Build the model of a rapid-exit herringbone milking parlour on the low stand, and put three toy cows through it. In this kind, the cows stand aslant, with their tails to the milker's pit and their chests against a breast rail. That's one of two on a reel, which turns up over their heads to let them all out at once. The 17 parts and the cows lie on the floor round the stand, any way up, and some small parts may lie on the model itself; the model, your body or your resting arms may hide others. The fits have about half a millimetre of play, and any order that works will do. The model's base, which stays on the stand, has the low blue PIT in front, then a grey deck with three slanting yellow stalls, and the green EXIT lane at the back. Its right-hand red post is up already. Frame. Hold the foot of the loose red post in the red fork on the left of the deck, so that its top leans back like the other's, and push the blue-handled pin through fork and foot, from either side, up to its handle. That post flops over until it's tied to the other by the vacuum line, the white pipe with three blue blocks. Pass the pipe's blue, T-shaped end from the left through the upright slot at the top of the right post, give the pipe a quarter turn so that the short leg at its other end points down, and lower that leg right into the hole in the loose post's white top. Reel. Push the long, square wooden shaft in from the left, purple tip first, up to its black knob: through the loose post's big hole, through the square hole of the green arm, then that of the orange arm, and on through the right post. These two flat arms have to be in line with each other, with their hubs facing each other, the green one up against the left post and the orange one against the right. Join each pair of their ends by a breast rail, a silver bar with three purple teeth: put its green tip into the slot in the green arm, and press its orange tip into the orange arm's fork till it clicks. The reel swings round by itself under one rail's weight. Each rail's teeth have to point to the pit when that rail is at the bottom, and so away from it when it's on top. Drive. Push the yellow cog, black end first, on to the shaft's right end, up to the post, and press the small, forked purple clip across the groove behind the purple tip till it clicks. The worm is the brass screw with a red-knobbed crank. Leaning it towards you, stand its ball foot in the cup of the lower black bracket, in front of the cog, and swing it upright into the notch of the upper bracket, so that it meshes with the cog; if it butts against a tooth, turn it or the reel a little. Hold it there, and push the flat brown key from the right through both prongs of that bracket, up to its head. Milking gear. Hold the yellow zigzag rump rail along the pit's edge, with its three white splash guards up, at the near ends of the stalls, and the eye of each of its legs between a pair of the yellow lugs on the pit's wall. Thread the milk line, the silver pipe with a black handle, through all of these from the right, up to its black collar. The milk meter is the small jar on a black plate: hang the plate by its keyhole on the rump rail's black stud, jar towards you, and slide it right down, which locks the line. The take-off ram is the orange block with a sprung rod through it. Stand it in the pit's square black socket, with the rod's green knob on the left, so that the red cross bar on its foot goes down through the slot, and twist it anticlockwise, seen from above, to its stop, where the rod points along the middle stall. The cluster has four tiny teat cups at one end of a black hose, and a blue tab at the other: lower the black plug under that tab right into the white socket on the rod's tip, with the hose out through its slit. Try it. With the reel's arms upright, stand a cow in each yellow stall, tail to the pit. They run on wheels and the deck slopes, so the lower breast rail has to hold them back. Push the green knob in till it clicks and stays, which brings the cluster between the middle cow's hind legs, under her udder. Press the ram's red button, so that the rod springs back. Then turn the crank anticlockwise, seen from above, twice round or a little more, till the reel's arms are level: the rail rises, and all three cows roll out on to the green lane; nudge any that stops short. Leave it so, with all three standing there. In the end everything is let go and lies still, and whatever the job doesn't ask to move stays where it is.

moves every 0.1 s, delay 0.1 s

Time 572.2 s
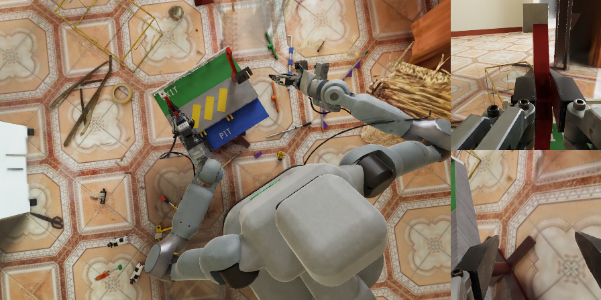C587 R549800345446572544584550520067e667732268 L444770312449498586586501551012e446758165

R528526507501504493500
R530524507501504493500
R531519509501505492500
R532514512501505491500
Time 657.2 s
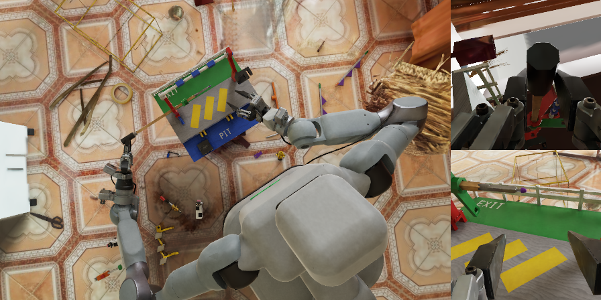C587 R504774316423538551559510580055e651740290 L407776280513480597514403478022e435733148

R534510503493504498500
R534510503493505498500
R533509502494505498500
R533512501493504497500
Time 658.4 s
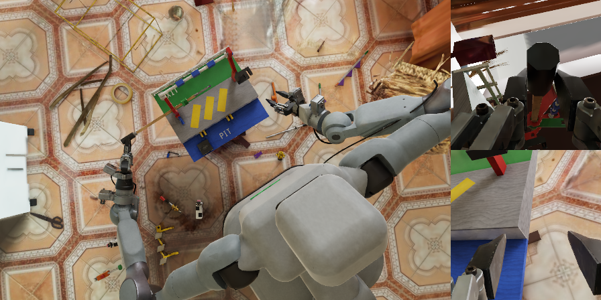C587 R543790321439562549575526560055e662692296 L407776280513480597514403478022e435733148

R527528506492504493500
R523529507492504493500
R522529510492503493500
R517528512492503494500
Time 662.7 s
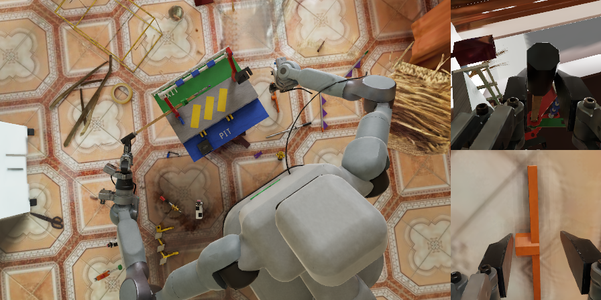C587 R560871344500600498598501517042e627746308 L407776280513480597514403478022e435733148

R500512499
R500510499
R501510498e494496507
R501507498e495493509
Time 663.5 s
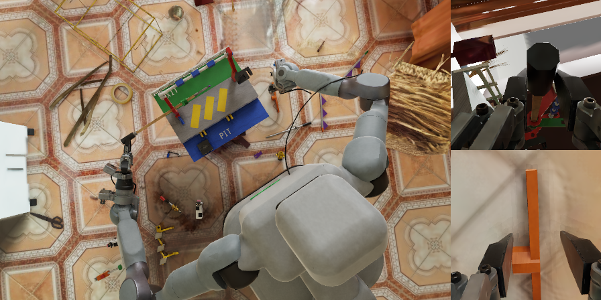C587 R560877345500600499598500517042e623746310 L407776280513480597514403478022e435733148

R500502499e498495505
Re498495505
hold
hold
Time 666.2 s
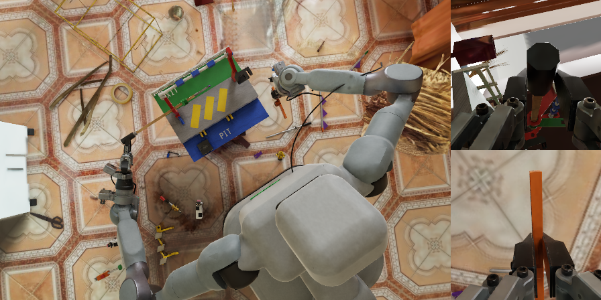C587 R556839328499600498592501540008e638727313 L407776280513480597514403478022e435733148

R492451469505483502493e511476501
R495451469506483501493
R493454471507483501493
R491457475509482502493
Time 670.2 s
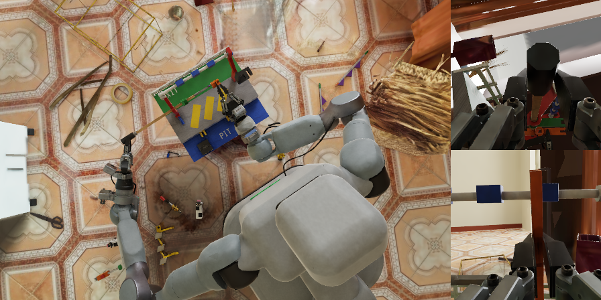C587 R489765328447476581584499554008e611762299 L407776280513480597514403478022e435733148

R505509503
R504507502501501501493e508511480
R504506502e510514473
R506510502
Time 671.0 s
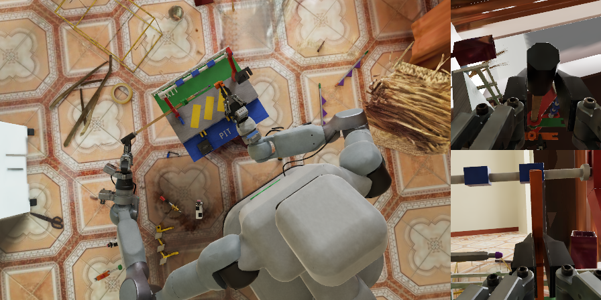C587 R492771329450474582585501553008e616770286 L407776280513480597514403478022e435733148

R500499502
hold
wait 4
R497498504500499501493
R494496506
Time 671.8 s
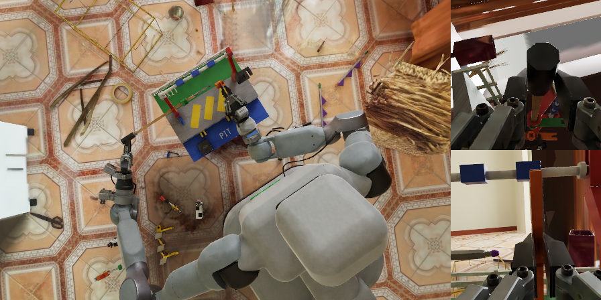C587 R492771329450474582585501552008e617770284 L407776280513480597514403478022e435733148

R494495508499499500493e500503493
R494496506e502504490
R499498504
R497499500
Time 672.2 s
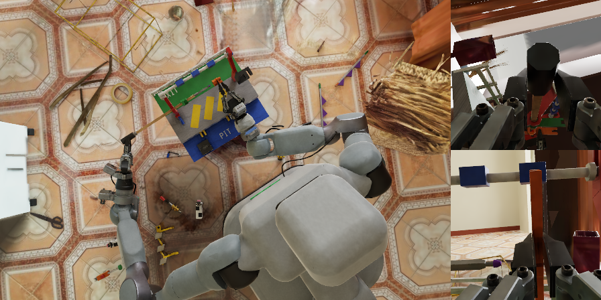C587 R489770332449474582585501553008e616771283 L407776280513480597514403478022e435733148

R495500497
R494500496
R496500498e499505489
Re501504490
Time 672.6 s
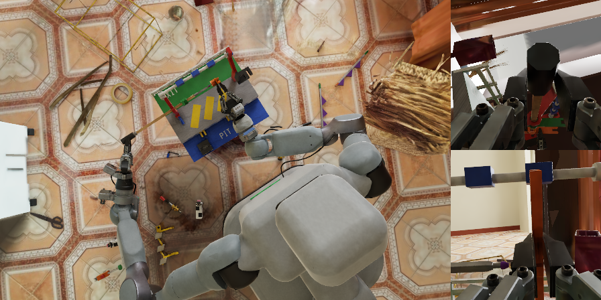C587 R487769331449474582584502554008e615772282 L407776280513480597514403478022e435733148

R502502501
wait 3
R501501500
hold
R497501497
R494501495
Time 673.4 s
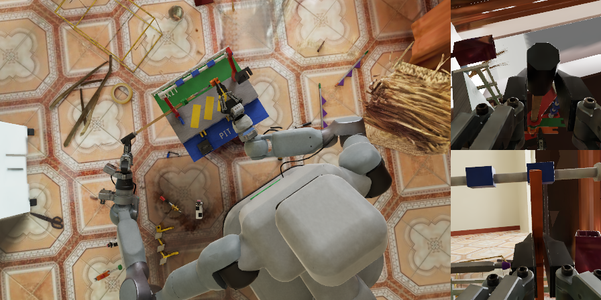C587 R487770331449475582585502553008e615773280 L407776280513480597514403478022e435733148

R495500496
R495500497e497505491
R494500497e496505489
R495501497
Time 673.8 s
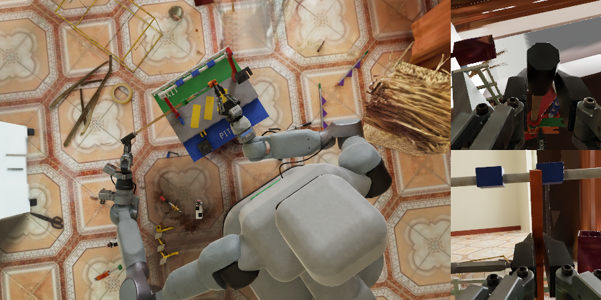C587 R485769329449475582584502554008e613774278 L407776280513480597514403478022e435733148

R496500498
R494500497
R495500497
R497499498
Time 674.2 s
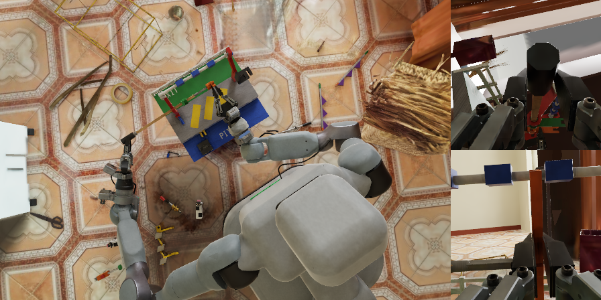C587 R483770328449475582585502553008e612775276 L407776280513480597514403478022e435733148

hold
hold
hold
hold
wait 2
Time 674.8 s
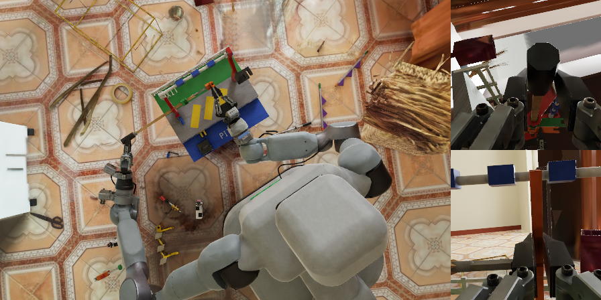C587 R483770328449475582585502553008e610776276 L407776280513480597514403478022e435733148

hold
R494500496499500500506
R488500493
R487500492
R490501494
R492501495
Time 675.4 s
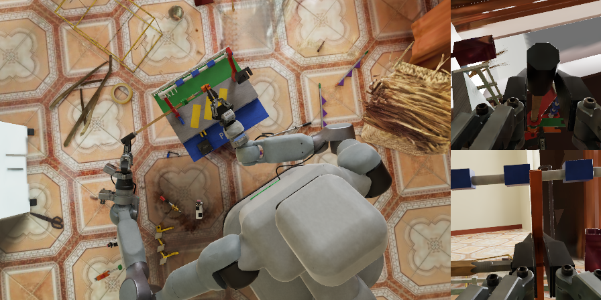C587 R479769325449475582585502553008e607777274 L407776280513480597514403478022e435733148

R495500497
R496500497
R495500497
R494500496
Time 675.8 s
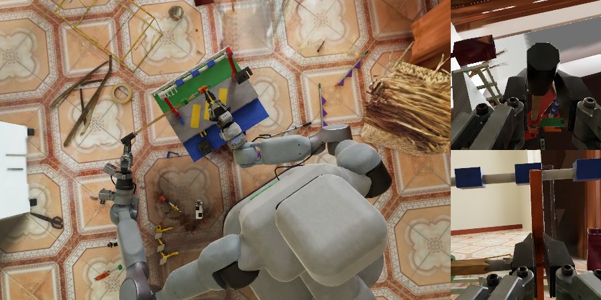C587 R476769323449475582585502553008e605778273 L407776280513480597514403478022e435733148

R494500496
R495500497
R498500499
hold
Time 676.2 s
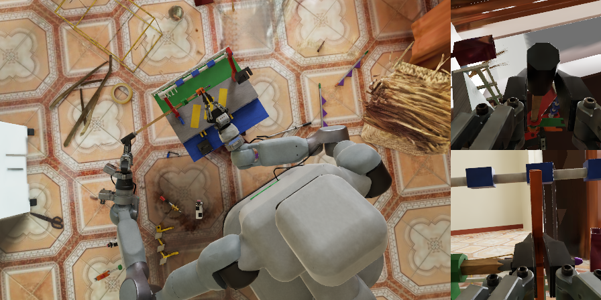C587 R474769322449475582585502553008e602779273 L407776280513480597514403478022e435733148

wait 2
L504500502
L507500504
L506500503
L505501502
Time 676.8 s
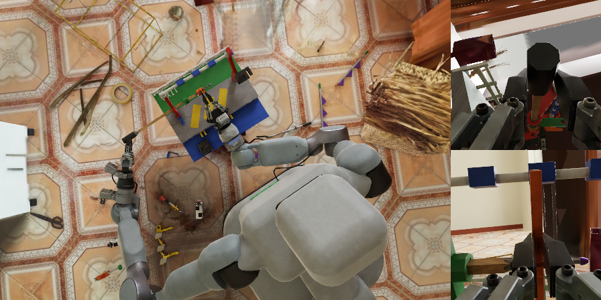C587 R474769322449476582585502553008e602779273 L408776281513480597514403478022e435733148

L505501502
L506501503
L506500503
L506500503
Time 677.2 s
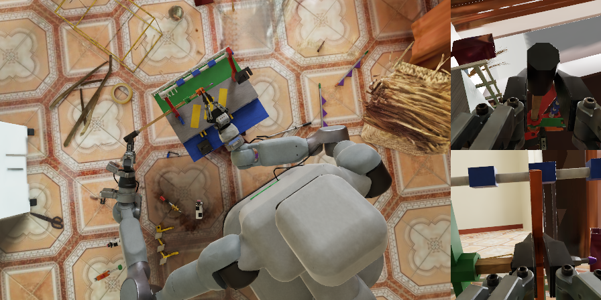C587 R474769322449475582585502553008e602779273 L410776282513480597514404478022e435733148

L506501503
L504501502
L503501501
hold
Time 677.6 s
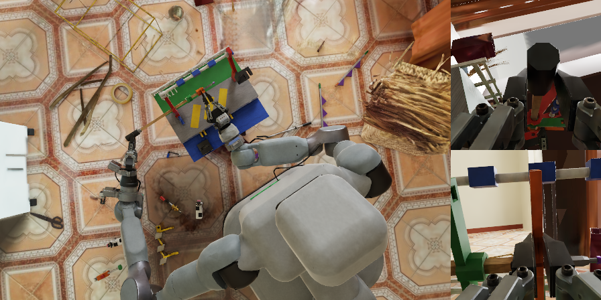C587 R474770322449475582585502553008e602779273 L411776283513480597514404478022e435734148

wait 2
L504500501
L506500503
L508500504
R499500498 L506500502
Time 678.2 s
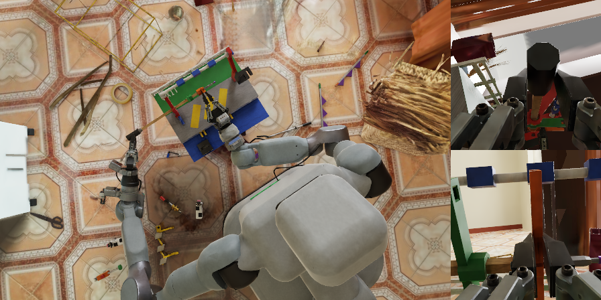C587 R474770322449475582585502553008e603778273 L412776283512480597515404478022e435734148

R499500498 L504501501
L503501500
L502501500
hold
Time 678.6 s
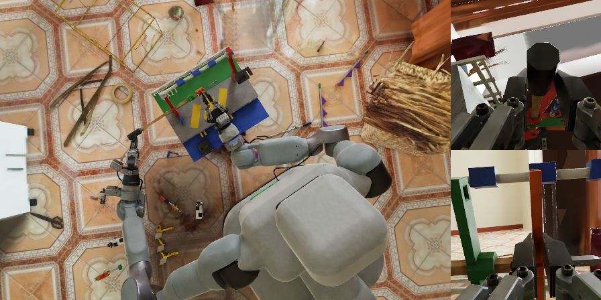C587 R474769322449475582584502553008e602779273 L413776284512480597514404478022e435734148

hold
hold
R501501501500500501514
R501501501500500500509
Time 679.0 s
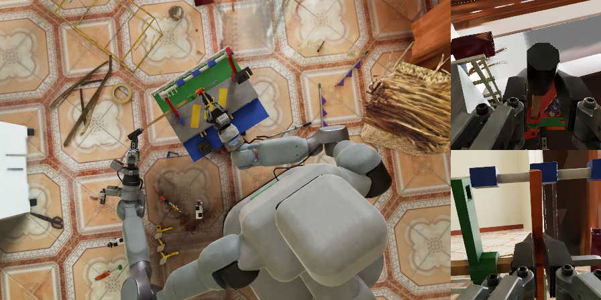C587 R474769322449475582584503554009e602779273 L413776284513480597514403478022e435734148

R500502501500501499506
hold
hold
hold
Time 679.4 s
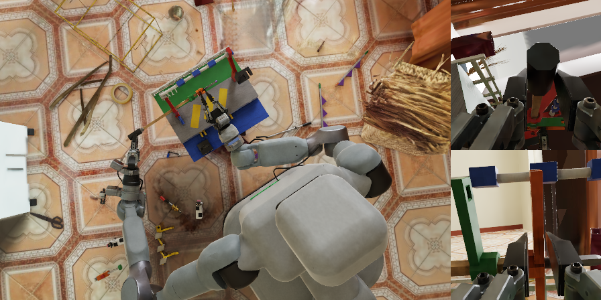C587 R474770322449475582585502553017e602779272 L413776284513480597514403478022e435734148

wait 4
R505502492500500500540
R510504483500499500540
R514508476499499500540
R517508475499499500523
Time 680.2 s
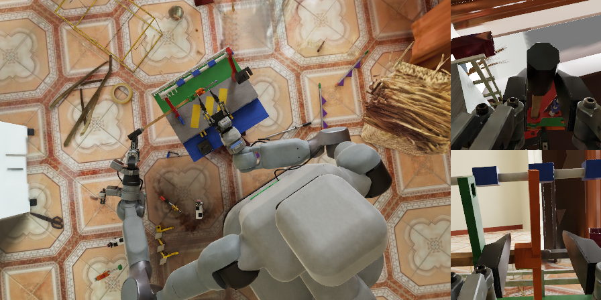C587 R477771318449475582585502553052e605779270 L413776284513480597514403478022e435734148

R523508485499499499512e526499484
R529507497e533495487
R533506505498500499500
R532504505
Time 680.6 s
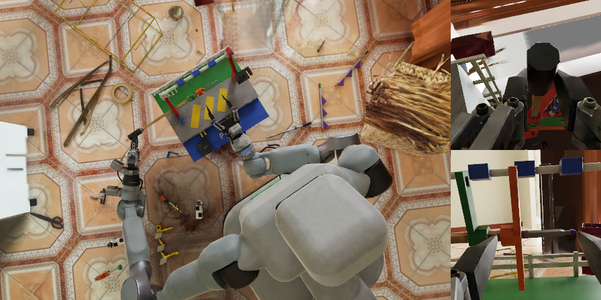C587 R487774314448477582584501554070e615777266 L413776284513480597514403478022e435734148

R531504504
R531505504499499500500e532488494
R532505504e533486492
R531505504499500499500
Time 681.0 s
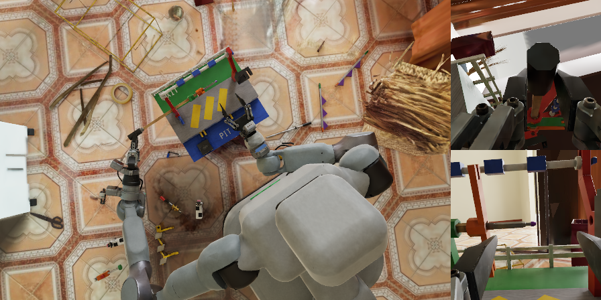C587 R500776316447478582584502555070e627773266 L413776284513480597514403478022e435734148

R518502502
R515501502499499500500
R517502502
R517503502e516491495
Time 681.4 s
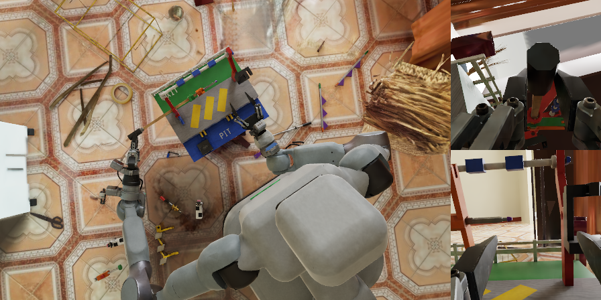C587 R509778317446479582583502555070e635768266 L413776284513480597514403478022e435734148

R513502501499500499500e512494493
R511502501
R509500501
R507501501
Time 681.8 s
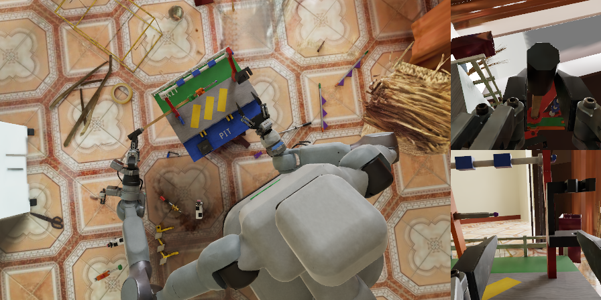C587 R514779317446480582583501555070e640765265 L413776284513480597514403478022e435734148

R507501501
R508501502
R508501502
R505500501
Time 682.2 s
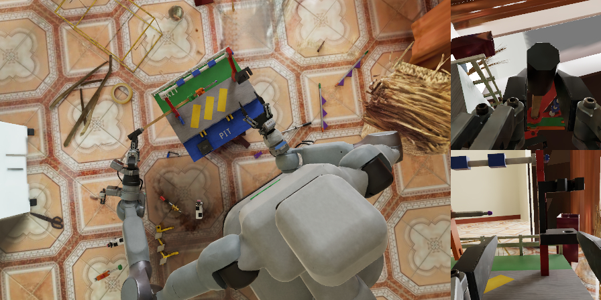C587 R517779318446480582583501555070e642763265 L413776284513480597514403478022e435734148

hold
hold
hold
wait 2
L507499509498502499490
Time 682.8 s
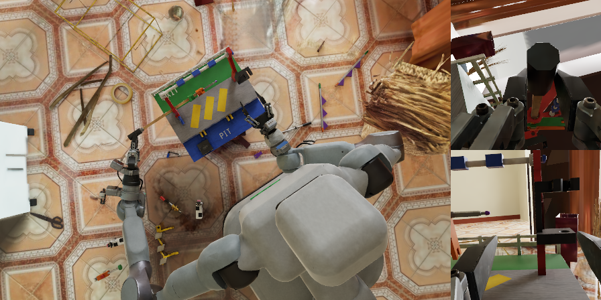C587 R518779318446480582583501555070e643763266 L413776284513480597514403478022e435734148

L514499517496503498490
L512498512498503498490
L513498508498501498490
L514498508497500498490
